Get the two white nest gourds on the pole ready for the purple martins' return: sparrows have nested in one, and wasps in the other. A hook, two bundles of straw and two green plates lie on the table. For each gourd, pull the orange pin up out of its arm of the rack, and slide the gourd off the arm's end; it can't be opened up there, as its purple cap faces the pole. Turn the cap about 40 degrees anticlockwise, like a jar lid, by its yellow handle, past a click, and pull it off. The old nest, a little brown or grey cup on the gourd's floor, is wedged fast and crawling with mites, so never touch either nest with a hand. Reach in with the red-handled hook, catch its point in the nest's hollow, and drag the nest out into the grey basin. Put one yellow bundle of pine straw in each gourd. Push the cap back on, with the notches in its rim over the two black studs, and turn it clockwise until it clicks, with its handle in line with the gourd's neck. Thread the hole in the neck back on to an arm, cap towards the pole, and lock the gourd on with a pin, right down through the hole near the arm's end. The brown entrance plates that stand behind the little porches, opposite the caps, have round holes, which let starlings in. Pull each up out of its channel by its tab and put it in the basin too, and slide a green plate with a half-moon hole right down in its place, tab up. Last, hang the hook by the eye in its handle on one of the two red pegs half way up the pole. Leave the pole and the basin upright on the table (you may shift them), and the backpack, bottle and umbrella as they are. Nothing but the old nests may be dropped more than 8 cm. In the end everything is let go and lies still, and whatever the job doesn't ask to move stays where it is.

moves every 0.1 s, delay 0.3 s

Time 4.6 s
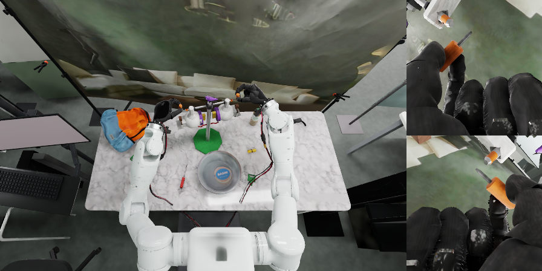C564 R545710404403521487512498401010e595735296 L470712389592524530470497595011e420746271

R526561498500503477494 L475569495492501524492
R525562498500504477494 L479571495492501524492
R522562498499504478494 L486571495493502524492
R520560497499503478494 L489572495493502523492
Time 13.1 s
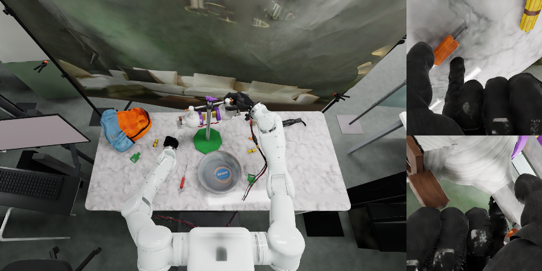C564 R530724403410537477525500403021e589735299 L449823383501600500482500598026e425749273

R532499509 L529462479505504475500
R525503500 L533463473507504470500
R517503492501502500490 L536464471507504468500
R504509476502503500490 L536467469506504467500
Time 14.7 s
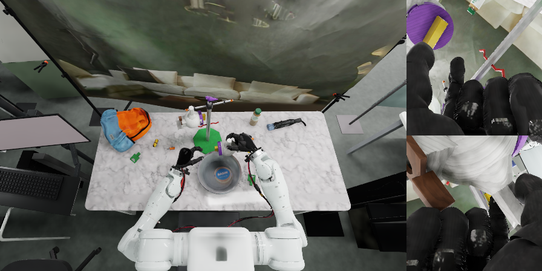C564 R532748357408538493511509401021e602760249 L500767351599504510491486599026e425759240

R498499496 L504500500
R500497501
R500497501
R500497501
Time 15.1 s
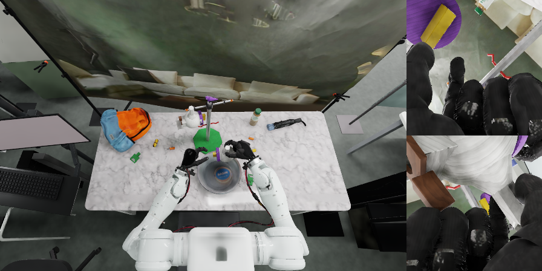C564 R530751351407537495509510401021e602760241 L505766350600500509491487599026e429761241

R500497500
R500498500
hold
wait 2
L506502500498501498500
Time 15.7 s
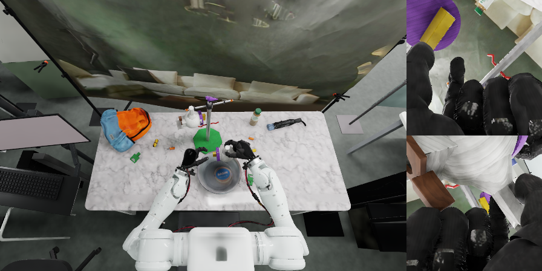C564 R530750351407537496509511401021e602761241 L506767351600500509491487599026e430761241

L513505501497501496500
L520505501497501497500
L524503501497501497500
L520500501
L515500501
L507500501500500500472
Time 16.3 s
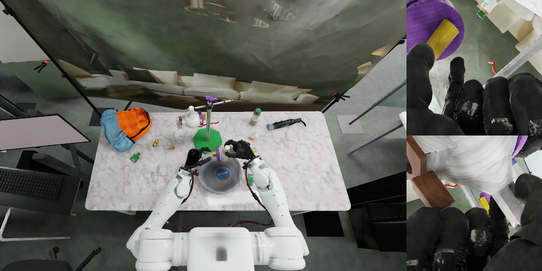C564 R530750351407537496509511401021e602761241 L511768351600496508491491599026e433763242

L503500500500500500472
L500500500500500501493
L500501500500501501493
L500501499500501500493
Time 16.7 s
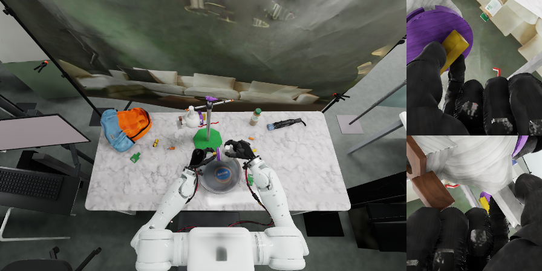C564 R530750351407537496509511401021e602761241 L516768352600495508492492599011e437764243

hold
hold
hold
hold
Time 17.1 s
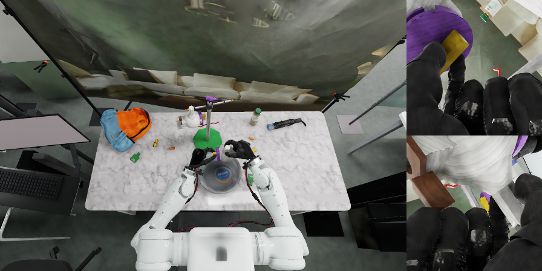C564 R530750351407537496509511401021e602761241 L516768352600496508492491599011e436764243

L500500501494500500493
L500500501488500499493
L499499501478501499493
L499500501470501498493
L499499501467501498493
L499498501466501498493
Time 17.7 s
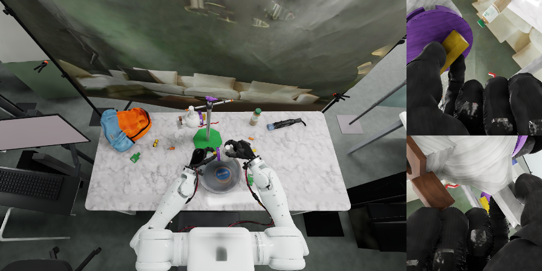C564 R531750351407537496508511401021e602761241 L517768352600496507493506600011e436764243

L498497502471501498493
L499496503477501498493
L499497503484500499493
L499497503489500499493
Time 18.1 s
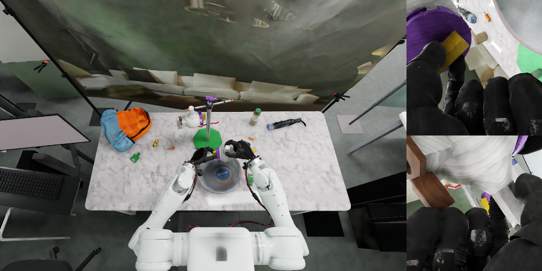C564 R531750351407537496509510401021e602761241 L517770352600496508496553585011e435764243

L499497503494500499493
L499497503
L494499502
L489500501
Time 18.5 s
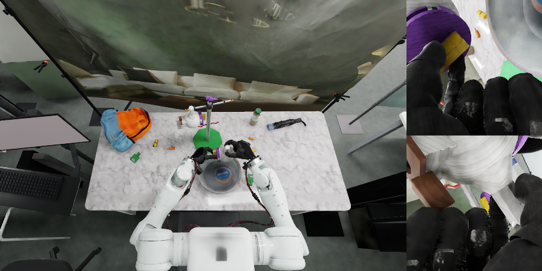C564 R531750351407537496509511401020e602761241 L516769352600496507498571570011e435763248

L486500501
L485500501
L491500501
L497499500
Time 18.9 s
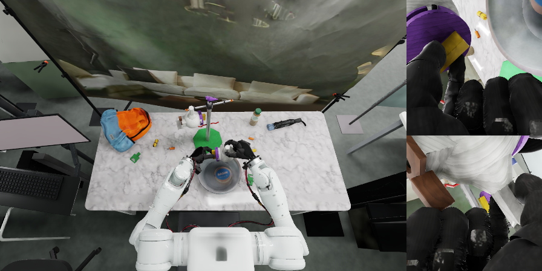C564 R530749351407537496509511401020e602761241 L514769352600495507498571570011e434763248

hold
hold
L492499499
L484501499501500501493
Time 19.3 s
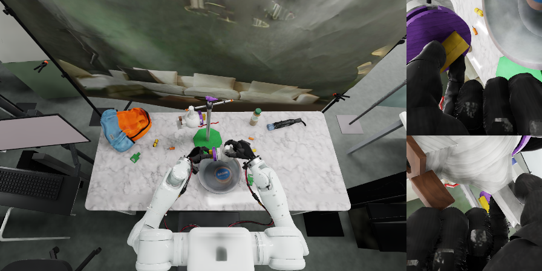C564 R530749351407537496509511401020e602761241 L511769353600496508497571570011e431762247

L471510501504503511493
L464518502506507520493
L460523505508509528493
L460527506510510532493
L461527506510511533493
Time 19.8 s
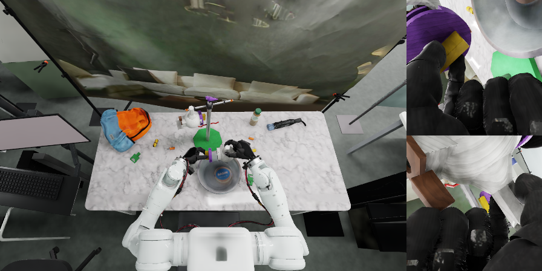C564 R530749351407537496509511401020e602761241 L503772352600505504494568573010e426759247

L461528506510512533493
L462528506510512532493
L462529505510511533493
L463529505510511533493
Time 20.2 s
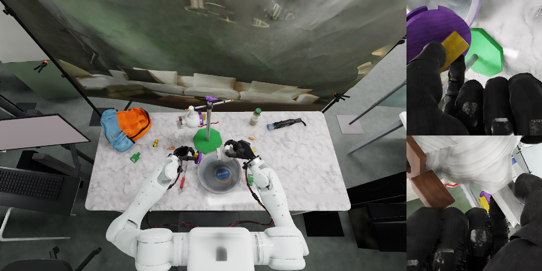C564 R530750351407537496509511401020e602761241 L485785354583555493477547585010e412747253

L463529505509511532493
L463530504509511532493
L463530504509511532493
L466533503508510530493
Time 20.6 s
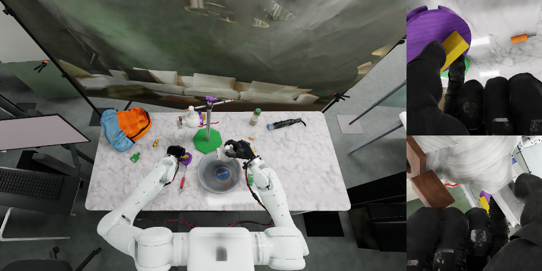C564 R530750351407537496509511401020e602761241 L471795356551585492474524593010e407741256

L468536503508509528493
L480535501504506517493
L493532499501503507493
L498523501501501503493
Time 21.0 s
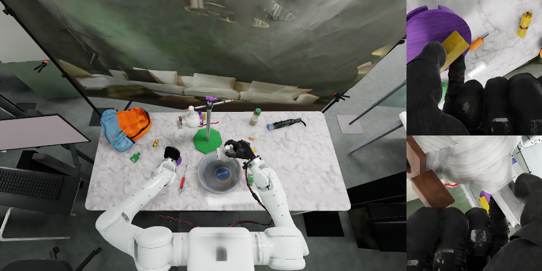C564 R530750351407537496509511401020e602761241 L455808358506600501483500599010e406738258

L500520499
L501511499500500500514
L501504499500500500509
hold
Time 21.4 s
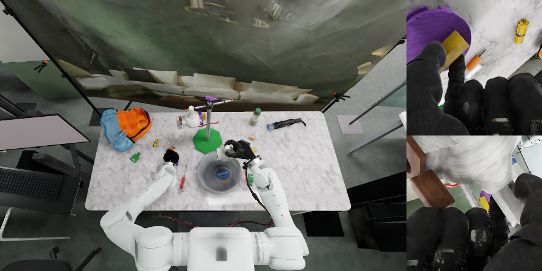C564 R530750351407537496509511401020e602761241 L451819358495600504487496599010e408741259

hold
hold
hold
L501500500500500500516
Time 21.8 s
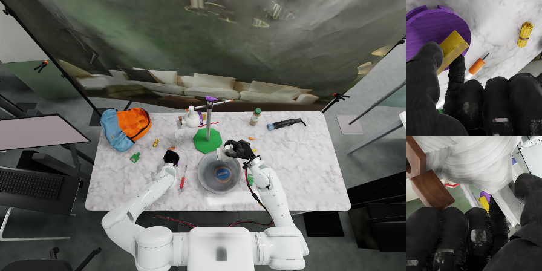C564 R530750351407537496509511401020e602761241 L451820358495600503487496599015e409742259

L501501500500500500516
L501500500500500500508
hold
hold
hold
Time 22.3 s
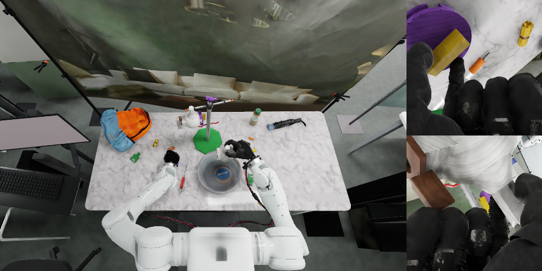C564 R530750351407537496509511401020e602761241 L451820358495600504487496599028e409742259

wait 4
L500492500
L500484500
L501476498501498498500
L502472496502496497500
L508478484505488492500
L513487471506481487500
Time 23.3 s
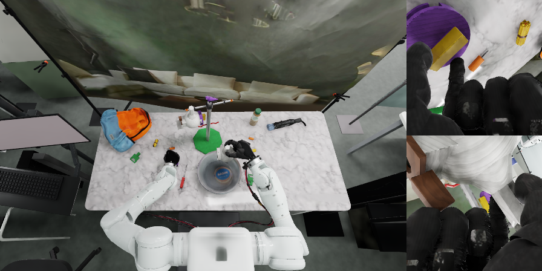C564 R530750351407537496509511401020e602761241 L452817357495600503487496599029e408741259

L518498459506477484506
L519500456508474482506
L523503453508474481506
L522504454508474481500e561551416
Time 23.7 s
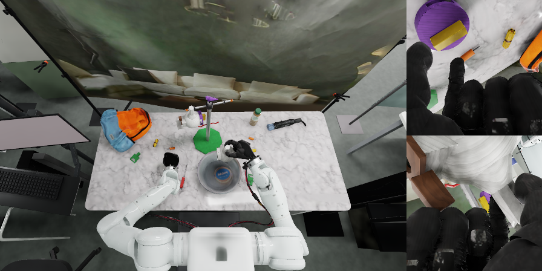C564 R530750351407537496509511401020e602761241 L454808350507599512464491593030e408742252

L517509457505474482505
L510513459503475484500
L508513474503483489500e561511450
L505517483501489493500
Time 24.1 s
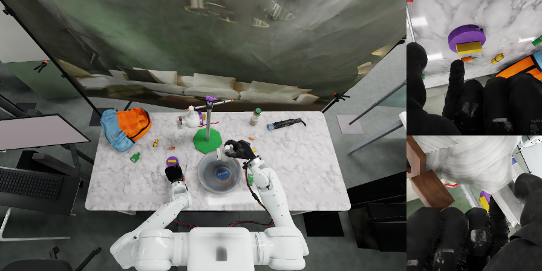C564 R530750351407537496509511401020e602761241 L464807334523592532432492573037e422756232

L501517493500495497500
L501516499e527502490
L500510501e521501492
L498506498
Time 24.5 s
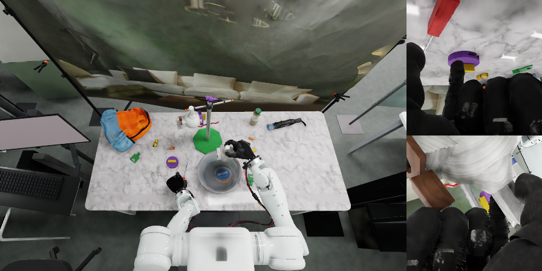C564 R530750351407537496509511401020e602761241 L467812326528586542417499556039e444762213

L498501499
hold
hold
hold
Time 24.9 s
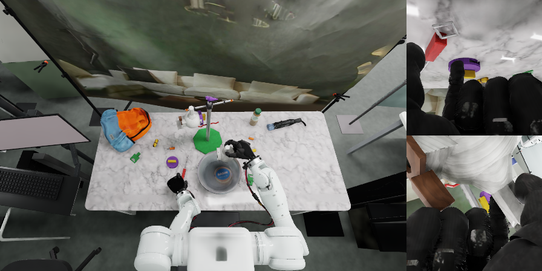C564 R530750351407537496509511401020e602761241 L467815326528587542417500556039e449762211

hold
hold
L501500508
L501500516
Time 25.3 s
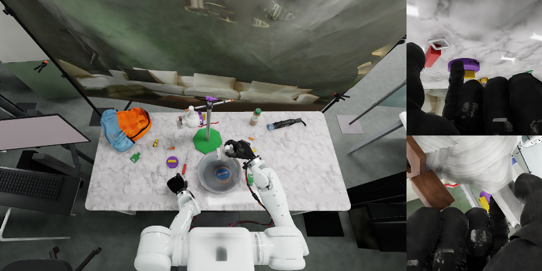C564 R530750351407537496509511401020e602761241 L467815325528587542417500556039e450762211

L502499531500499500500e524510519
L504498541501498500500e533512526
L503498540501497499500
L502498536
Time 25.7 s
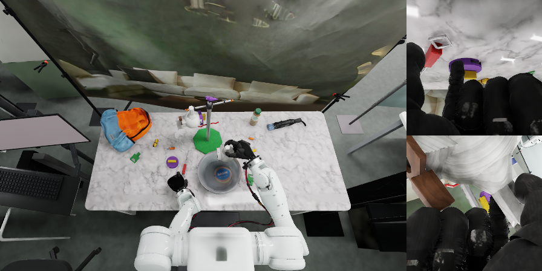C564 R530750351407537496509511401020e602761241 L468816329528587541417500556039e451763214

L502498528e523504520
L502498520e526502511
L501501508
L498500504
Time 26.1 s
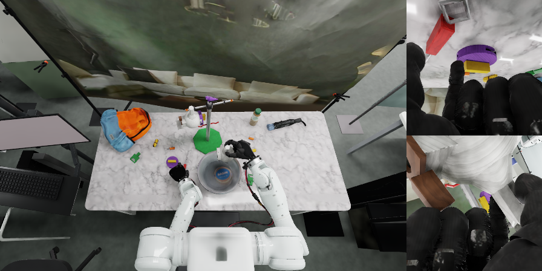C564 R530750351407537496509511401020e602761241 L469816344527587542416500554039e460767224

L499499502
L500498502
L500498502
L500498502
